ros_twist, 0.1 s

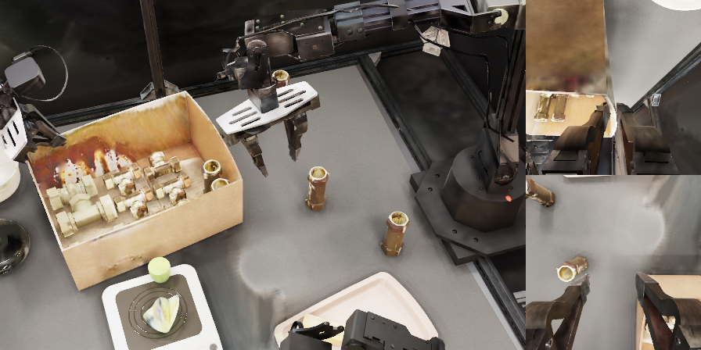R 70 -126 176, -17 -10 -98, -19 98 -7, 46. L 271 194 122, 14 -67 -73, 98 19 0, 6. Camera -609 108 1022, 61 -19 -77, -29 -96 0

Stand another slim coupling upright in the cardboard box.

right_twist: {linear: {x: -0.125, y: -0.235, z: -0.084}, angular: {x: 0.17, y: -0.28, z: 0.11}}
right_gripper: {position: 0.046}
left_twist: {linear: {x: 0.000, y: 0.000, z: 0.000}, angular: {x: 0.00, y: 0.00, z: 0.00}}
left_gripper: {position: 0.000}
